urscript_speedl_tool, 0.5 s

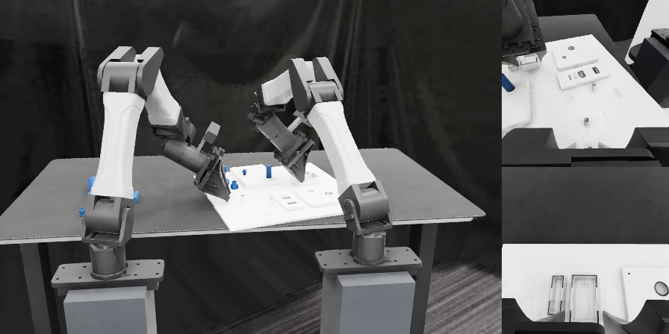R 128 466 1317, 64 73 23, 32 1 -95, 51. L -66 470 1182, 87 50 -2, -3 2 -100, 30. Camera 496, 0 32 95, 100 0 0

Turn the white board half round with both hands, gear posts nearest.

speedl(in_tool([0.001, 0.000, -0.001, 0.00, 0.00, 0.00]), a=5) # right
rq_move(77) # right
speedl(in_tool([0.000, -0.002, -0.002, 0.00, 0.00, 0.00]), a=5) # left
rq_move(154) # left
